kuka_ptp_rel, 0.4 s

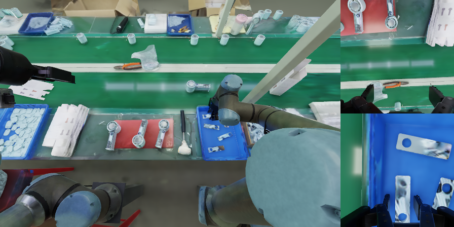R joints 82 -78 128 -141 -90 -103, 457 -232 20, 1 0 -100, -99 -10 -1, 42. L joints 71 -126 112 -104 -82 -14, 379 356 424, 49 -1 -87, 4 100 1, 88. Camera 108 4 760, 43 1 -90, 3 -100 0

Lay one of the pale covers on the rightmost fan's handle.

R: PTP_REL {A1 -0.02, A2 0.06, A3 0.15, A4 -0.20, A5 0.00, A6 -0.02}
R: GRIP(42.2)
